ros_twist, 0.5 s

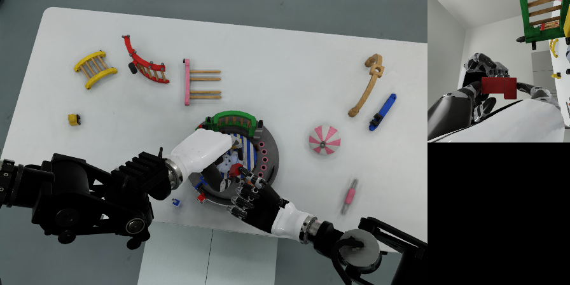R 320 -26 129, 71 65 27, 4 34 -94, 45, tips -26 127 204, -31 187 214, -39 127 163, -60 130 156, -82 134 150. L 322 -26 141, -24 -70 -68, 96 -27 -6, 40, tips 28 110 189, 30 185 200, 37 127 148, 58 132 142, 80 136 135. Camera 184 -1 773, 29 4 -96, 9 -100 -1

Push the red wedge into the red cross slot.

right_twist: {linear: {x: 0.000, y: 0.001, z: 0.001}, angular: {x: 0.00, y: 0.00, z: 0.00}}
right_gripper: {position: 0.000}
right_thumb: {thumb_x: 0.000, thumb_y: 0.000, thumb_z: 0.000}
right_index: {index_x: 0.000, index_y: 0.000, index_z: 0.000}
right_middle: {middle_x: 0.000, middle_y: 0.000, middle_z: 0.000}
right_ring: {ring_x: 0.000, ring_y: 0.000, ring_z: 0.000}
right_little: {little_x: 0.000, little_y: 0.000, little_z: 0.000}
left_twist: {linear: {x: -0.001, y: 0.002, z: -0.006}, angular: {x: 0.01, y: 0.01, z: 0.00}}
left_gripper: {position: 0.000}
left_thumb: {thumb_x: 0.001, thumb_y: 0.011, thumb_z: -0.001}
left_index: {index_x: 0.002, index_y: -0.022, index_z: 0.000}
left_middle: {middle_x: 0.000, middle_y: 0.000, middle_z: 0.000}
left_ring: {ring_x: 0.000, ring_y: 0.000, ring_z: 0.000}
left_little: {little_x: 0.000, little_y: 0.000, little_z: 0.000}
